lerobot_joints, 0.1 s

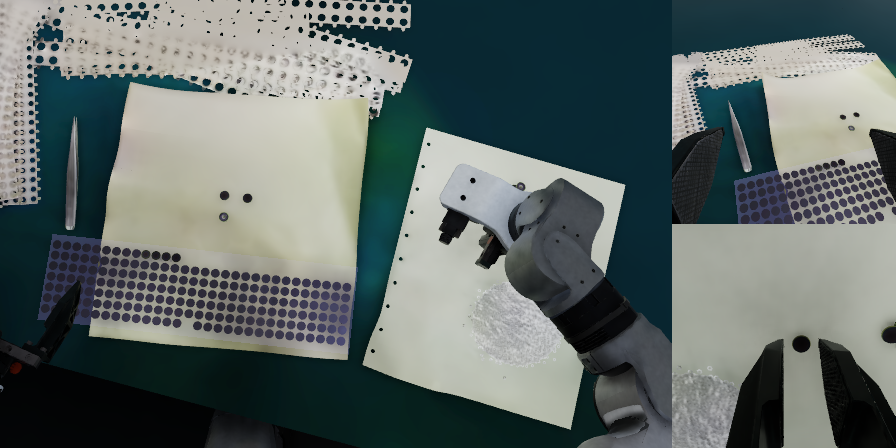R joints -48 -48 39 0 -6 68 69, 285 -176 20, 8 16 -98, 86 -51 -1, 18. L joints 6 28 58 -32 -16 51 -72, 229 278 157, 87 -38 -31, -38 -92 6, 82. Camera 149 -1 864, 17 0 -98, 0 -100 0
{"right_j1.pos": -47.8, "right_j2.pos": -47.9, "right_j3.pos": 39.5, "right_j4.pos": -0.4, "right_j5.pos": -6.4, "right_j6.pos": 68.1, "right_j7.pos": 69.2, "right_grip.pos": 22, "left_j1.pos": 6.0, "left_j2.pos": 27.7, "left_j3.pos": 58.0, "left_j4.pos": -32.3, "left_j5.pos": -15.9, "left_j6.pos": 51.1, "left_j7.pos": -71.6, "left_grip.pos": 100}

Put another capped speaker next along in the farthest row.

{"right_j1.pos": -47.5, "right_j2.pos": -47.9, "right_j3.pos": 39.5, "right_j4.pos": -0.6, "right_j5.pos": -6.6, "right_j6.pos": 68.1, "right_j7.pos": 68.9, "right_grip.pos": 22, "left_j1.pos": 6.0, "left_j2.pos": 27.7, "left_j3.pos": 58.0, "left_j4.pos": -32.3, "left_j5.pos": -15.9, "left_j6.pos": 51.1, "left_j7.pos": -71.6, "left_grip.pos": 100}
